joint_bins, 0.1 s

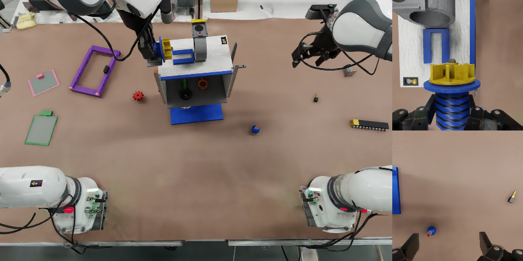R joints 9 -22 8 -135 7 116 9, 425 -372 328, 3 6 -100, 11 -99 -6, 83. L joints 2 -13 -40 -108 -12 107 48, 393 159 441, 2 -10 -100, -99 -12 -1, 44. Camera -51 23 935, 35 0 -94, 0 -100 -1

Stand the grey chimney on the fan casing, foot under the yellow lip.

126 131 128 132 126 124 131 246 128 131 128 128 131 130 127 13
